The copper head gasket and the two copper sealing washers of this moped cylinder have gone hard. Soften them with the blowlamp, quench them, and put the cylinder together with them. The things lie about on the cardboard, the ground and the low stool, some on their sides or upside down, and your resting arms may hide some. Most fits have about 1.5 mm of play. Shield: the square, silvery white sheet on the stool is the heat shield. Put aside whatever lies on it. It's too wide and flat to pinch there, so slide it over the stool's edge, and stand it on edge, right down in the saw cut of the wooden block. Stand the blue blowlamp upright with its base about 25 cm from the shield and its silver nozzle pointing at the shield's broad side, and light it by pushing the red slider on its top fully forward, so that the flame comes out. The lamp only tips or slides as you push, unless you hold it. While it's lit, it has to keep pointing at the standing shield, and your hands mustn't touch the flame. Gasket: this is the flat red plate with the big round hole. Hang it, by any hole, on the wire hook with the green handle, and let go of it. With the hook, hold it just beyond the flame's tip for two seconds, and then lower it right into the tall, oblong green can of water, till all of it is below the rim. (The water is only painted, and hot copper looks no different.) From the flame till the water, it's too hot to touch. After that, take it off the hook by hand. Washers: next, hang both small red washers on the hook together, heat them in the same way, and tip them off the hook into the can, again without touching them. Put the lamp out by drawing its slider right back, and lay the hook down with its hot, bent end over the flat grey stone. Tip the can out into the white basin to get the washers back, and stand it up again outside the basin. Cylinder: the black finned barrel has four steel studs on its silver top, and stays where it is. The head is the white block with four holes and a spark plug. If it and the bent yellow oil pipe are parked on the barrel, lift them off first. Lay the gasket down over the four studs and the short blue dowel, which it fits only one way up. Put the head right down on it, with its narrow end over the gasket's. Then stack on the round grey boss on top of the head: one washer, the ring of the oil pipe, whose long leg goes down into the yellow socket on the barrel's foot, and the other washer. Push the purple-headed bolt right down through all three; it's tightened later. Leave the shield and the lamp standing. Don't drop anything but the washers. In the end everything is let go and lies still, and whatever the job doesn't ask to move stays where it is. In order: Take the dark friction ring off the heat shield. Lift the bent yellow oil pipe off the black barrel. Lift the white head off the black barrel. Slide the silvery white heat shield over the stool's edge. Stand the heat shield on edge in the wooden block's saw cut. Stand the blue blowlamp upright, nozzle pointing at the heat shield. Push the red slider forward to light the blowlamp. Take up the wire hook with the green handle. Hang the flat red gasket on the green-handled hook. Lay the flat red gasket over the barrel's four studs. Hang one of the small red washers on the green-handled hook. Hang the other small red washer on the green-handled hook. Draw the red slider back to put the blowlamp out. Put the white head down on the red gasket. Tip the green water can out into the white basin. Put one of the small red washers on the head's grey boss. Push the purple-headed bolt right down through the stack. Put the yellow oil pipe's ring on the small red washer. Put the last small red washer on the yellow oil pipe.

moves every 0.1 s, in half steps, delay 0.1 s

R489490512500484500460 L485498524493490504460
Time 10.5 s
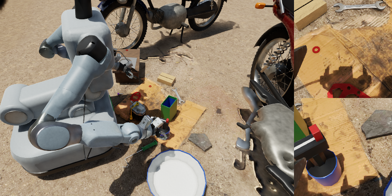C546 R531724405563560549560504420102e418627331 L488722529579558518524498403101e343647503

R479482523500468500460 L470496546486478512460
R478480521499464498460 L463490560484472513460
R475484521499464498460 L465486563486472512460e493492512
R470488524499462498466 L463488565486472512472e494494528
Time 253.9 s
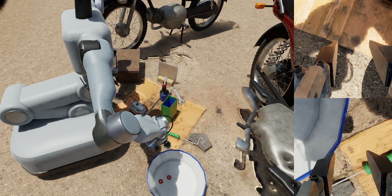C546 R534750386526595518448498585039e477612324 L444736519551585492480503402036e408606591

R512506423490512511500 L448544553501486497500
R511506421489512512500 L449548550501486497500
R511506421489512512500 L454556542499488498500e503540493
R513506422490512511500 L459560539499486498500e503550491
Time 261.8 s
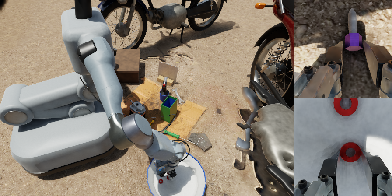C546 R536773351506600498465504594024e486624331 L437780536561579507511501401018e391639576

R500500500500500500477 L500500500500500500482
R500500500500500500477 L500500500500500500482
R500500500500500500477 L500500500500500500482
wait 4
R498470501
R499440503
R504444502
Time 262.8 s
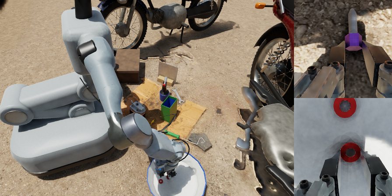C546 R536768351505600497466504594024e485620329 L437780536561579507511501401018e391639576

R498448523
R490442535 Le483498497
R490436543 Le481498496
R486446552503498501490
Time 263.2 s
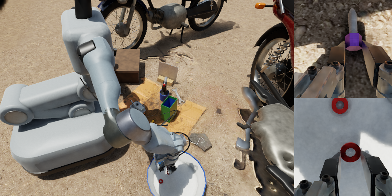C546 R534757355505600497466505594024e484612326 L438780536561579507511501401018e390639576

R483454561
R481460565504498502490
R481462565
R482466567
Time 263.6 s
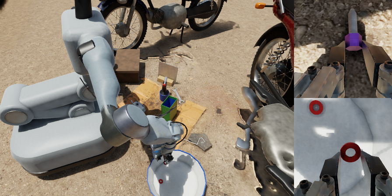C546 R529749366504600498466503594024e483608325 L438780536561579507511501401018e388639575

R481468570 Le482498495
R479470571 Le480498494
R480474572503500501490
R478476576
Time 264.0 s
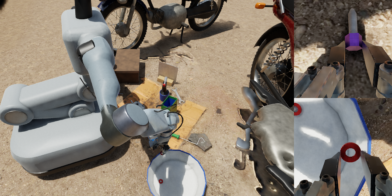C546 R524743379503600498466503594024e484609326 L437780536561579507511501401018e386638575

R480476575
R482478571503498501490 L500470500
R483480569 L500440500
R490486550e515508509 L502446496e481458515
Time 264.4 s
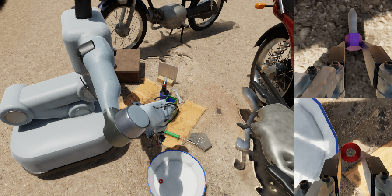C546 R520739392502600498466503594024e485612327 L437774537560579508511502401018e385635576

R491488544e515506509 L505446485493494500490e480458513
R489488538501500502490 L506434487488490500490
R484488549 L507424486486490500490
R492492532 L507450486490494499490
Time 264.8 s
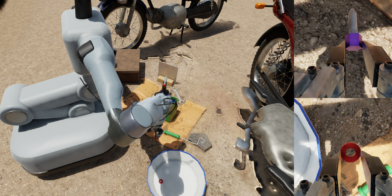C546 R517737399502600499466502594024e488615329 L437762536559580506516496401018e383624580

R491490537 L510450482486490500490
R489486545 L510438482479484501490
R486486552 L512436482480486499490
R486486552504498499490 L515438471478484500490
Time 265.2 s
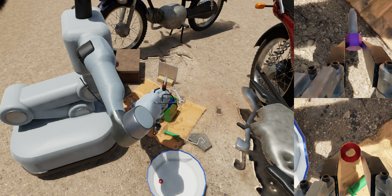C546 R514735407502600499466501594024e489620331 L439751533559581502524485404018e383614584

R484486556 L514436467475482502490
R486488548 L516446470481486500490
R486488548e523518521 L520448468481486500490
R483486551e527522527 L523444459476482504490
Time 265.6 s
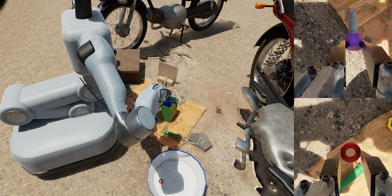C546 R511733416502600500466501594024e492625335 L440741528556583496536472411018e384606585

R486488548 L525452465481484500490
R486488548501498502490 L528454458481486500490
R483488551 L524452453476482504490
R484490549 L526456459481486503490
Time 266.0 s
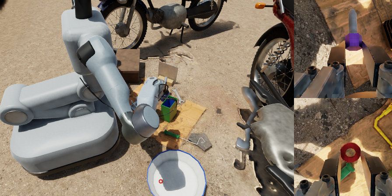C546 R508731426501600500466500594024e496630340 L444731520555583491547460421018e384601586

R483490547503500501490 L526456456481486503490
R481488555e531520537 L528452451476480504490
R485490546e531510532 L524462460484486501490
R485490546 L524464460485486503490
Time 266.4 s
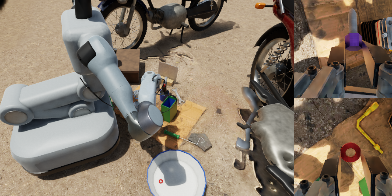C546 R504729436501600501466499594024e501636348 L448723511553584486558452434018e384599586

R480488556501498502490 L525462455478480507490
R473486572 L534454442473480506490
R480488568e543518563 L534454439473480506490
R477490567e549510568 L534458439474478508490
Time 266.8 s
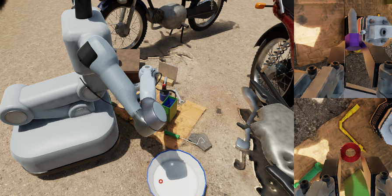C546 R499727448499600502466498594024e506641357 L453717503550584479569447451018e384600586

R481492565500500500490 L534460439474478508490
R479498566 L531466449476480506490
R477502567501500502490e537508574 L527474454478482507490e486536490
R477508567e540498576 L526490456478480510490e484548487
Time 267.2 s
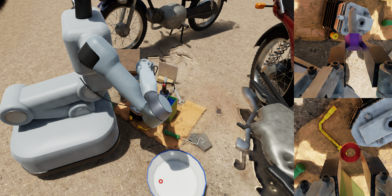C546 R493726461498600503467497594024e513645371 L458711492548583473578445471018e384606586

R485510565 L521502455474476512490
R491508537 L515504476484486505490
R491516527501498502490e522486538 L512516485487488506490
R491526530e528480544 L509526485485486510490
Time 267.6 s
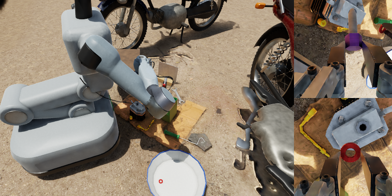C546 R490728471497600504466495594024e517646382 L461712486546583467585449489018e382614584

R494524530 L512526485486486507490
R498514516 L508514495492492503490
R500518507e521478525 L505514497493494504490
R501524504e525470524 L505516492492492505490
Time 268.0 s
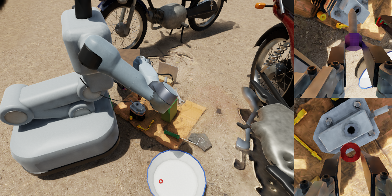C546 R488732476497600504466495594024e521644388 L462716484544582463588452499018e382618582

R506522501 L506518494493492504490
R504518499 L504514495493494504490
R501516502 L504512495493494504490e485514488
R499516503e516480521 L504512495494494502490e482516488
